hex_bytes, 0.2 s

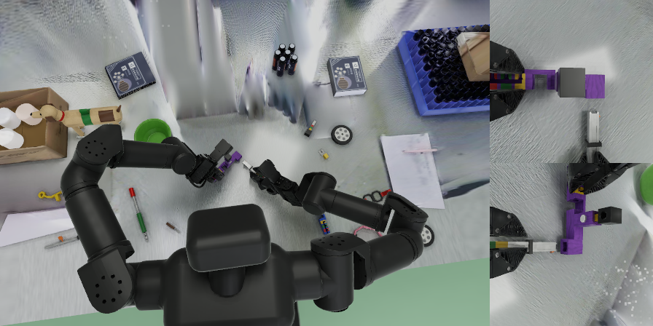R 35 1189 332, -52 70 48, 68 0 74, 14. L -114 1193 327, 17 97 20, 74 1 -67, 20. Camera 1224, -1 96 30, 100 1 0

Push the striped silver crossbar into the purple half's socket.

8008037FD800800800FFF800800800800800800FFF
